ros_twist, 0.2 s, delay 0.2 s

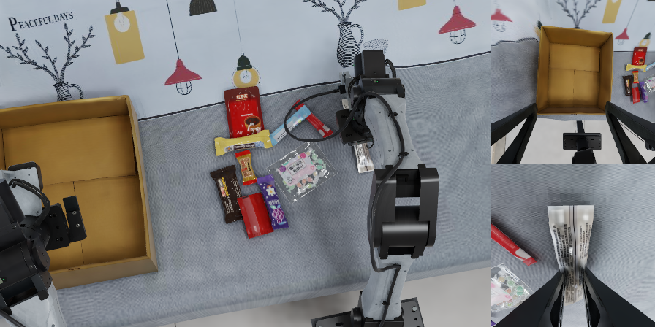R 376 -296 16, -1 0 -100, 1 -100 0, 26. L 277 285 300, 46 2 -89, 3 -100 -1, 98. Camera 32 3 1419, 23 -4 -97, -19 -98 0

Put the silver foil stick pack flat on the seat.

right_twist: {linear: {x: 0.001, y: 0.001, z: 0.008}, angular: {x: 0.01, y: 0.02, z: 0.01}}
right_gripper: {position: 0.046}
left_twist: {linear: {x: 0.000, y: 0.000, z: 0.000}, angular: {x: 0.00, y: 0.00, z: 0.00}}
left_gripper: {position: 0.098}
